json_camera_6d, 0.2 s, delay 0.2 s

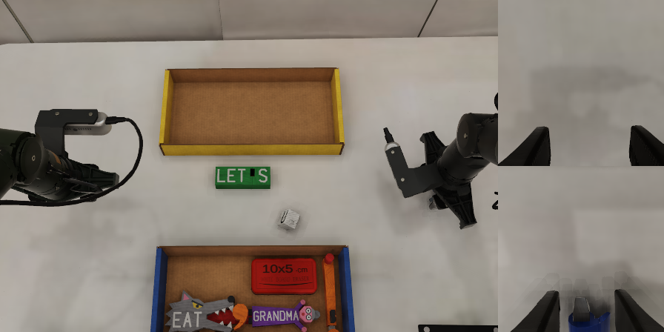R 317 49 877, 2 41 91, -25 -88 40, 30. L -264 36 786, 3 23 97, 100 0 -3, 47. Camera 857, -2 -40 -92
{"right": {"position": [0.317, 0.049, 0.877], "rotation": [-0.967, 0.240, -0.087, -0.255, -0.882, 0.396], "gripper": 0.030}, "left": {"position": [-0.264, 0.036, 0.786], "rotation": [0.007, -0.974, 0.225, 1.000, 0.001, -0.026], "gripper": 0.047}}

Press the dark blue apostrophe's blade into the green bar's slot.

{"right": {"position": [0.317, 0.057, 0.884], "rotation": [-0.967, 0.238, -0.090, -0.254, -0.880, 0.401], "gripper": 0.030}, "left": {"position": [-0.264, 0.036, 0.786], "rotation": [0.006, -0.974, 0.225, 1.000, 0.000, -0.027], "gripper": 0.048}}
